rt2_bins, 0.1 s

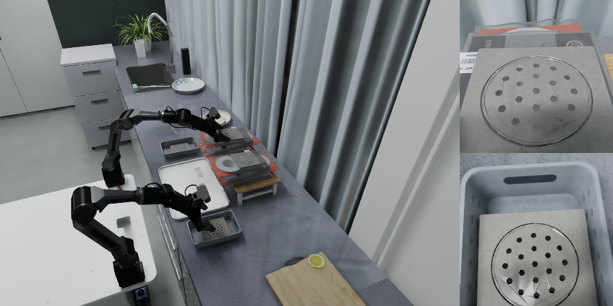R 309 -300 99, 64 -5 -76, -8 -100 0, 103. L 533 99 188, 83 -5 -55, -6 -100 -1, 100. Camera 84 -1063 977, 31 75 -59, 92 -38 0

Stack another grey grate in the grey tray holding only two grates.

0 132 131 137 128 124 132 0 128 128 128 128 128 128 45
